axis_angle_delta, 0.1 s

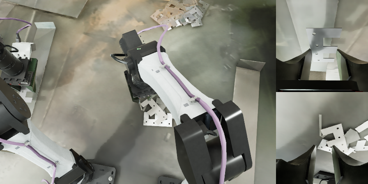R 270 23 64, 6 6 -100, 45 -89 -3, 31. L 241 438 52, 2 4 -100, 11 -99 -3, 48. Camera 67 4 696, 33 6 -94, 17 -99 0

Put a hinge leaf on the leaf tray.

right position: 0.3 0.6 0.0; rotation: -0.01 -0.82 -0.57 1.3; gripper: 3.2
left position: 0.2 0.7 0.6; rotation: 0.22 -0.59 -0.78 2.5; gripper: 3.8
